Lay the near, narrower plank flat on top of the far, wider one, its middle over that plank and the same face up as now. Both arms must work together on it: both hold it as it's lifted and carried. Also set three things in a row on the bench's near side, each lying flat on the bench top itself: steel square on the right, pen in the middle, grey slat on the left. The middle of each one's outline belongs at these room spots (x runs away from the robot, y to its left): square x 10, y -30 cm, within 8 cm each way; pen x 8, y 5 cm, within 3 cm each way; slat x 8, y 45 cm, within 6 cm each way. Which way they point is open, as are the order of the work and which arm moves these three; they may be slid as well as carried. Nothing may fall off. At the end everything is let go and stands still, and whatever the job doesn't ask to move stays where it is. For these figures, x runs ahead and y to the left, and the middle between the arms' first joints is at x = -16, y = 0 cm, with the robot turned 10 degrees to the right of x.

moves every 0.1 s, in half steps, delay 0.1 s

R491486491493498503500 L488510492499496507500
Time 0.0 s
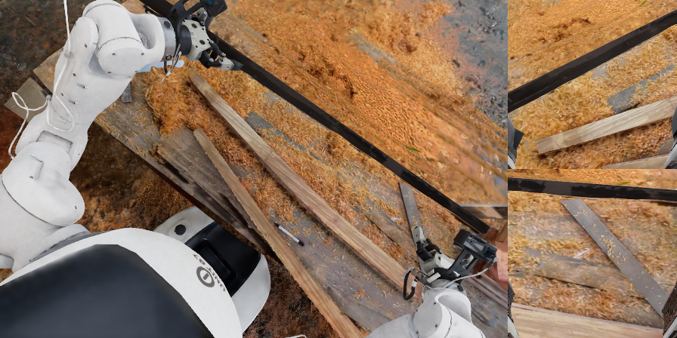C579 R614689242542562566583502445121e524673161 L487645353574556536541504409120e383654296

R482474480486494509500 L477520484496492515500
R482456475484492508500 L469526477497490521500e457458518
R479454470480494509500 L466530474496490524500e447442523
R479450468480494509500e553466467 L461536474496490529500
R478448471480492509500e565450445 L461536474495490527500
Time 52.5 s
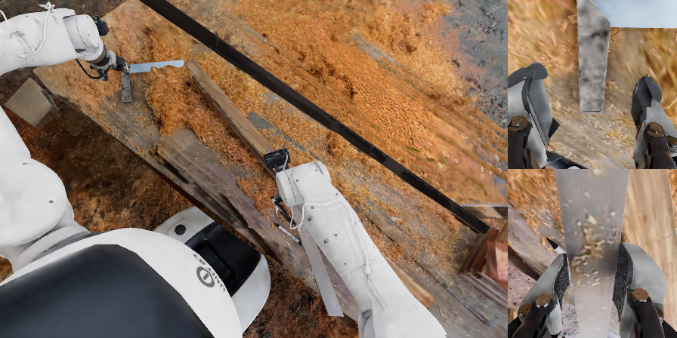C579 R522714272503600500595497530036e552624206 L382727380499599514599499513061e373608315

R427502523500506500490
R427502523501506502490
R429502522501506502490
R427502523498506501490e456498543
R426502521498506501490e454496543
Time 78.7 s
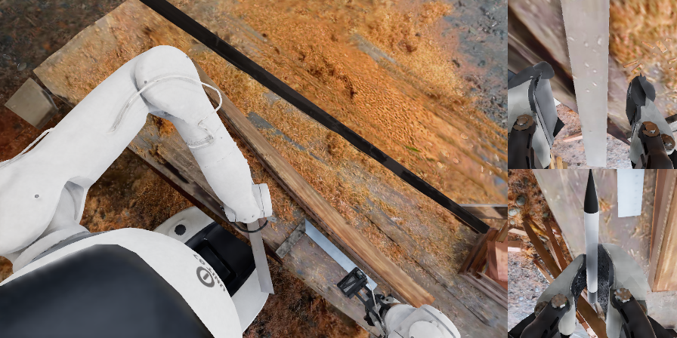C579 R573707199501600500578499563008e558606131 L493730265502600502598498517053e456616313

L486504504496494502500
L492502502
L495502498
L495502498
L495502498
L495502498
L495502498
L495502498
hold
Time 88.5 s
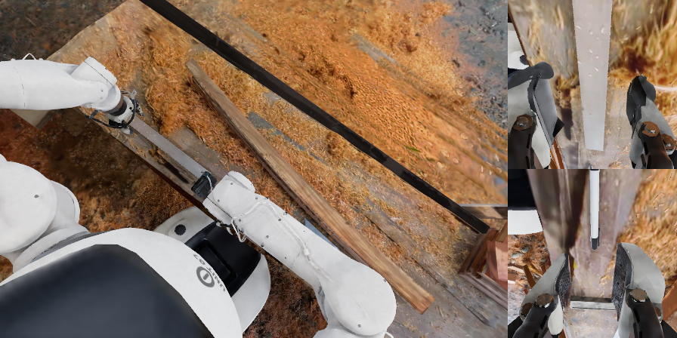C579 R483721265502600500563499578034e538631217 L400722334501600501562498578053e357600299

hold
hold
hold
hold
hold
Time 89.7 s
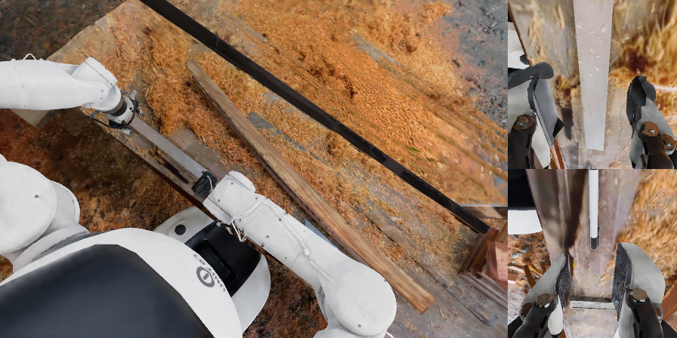C579 R484721265502600500563499578034e538631217 L400722334501600501562498578053e357600300

done
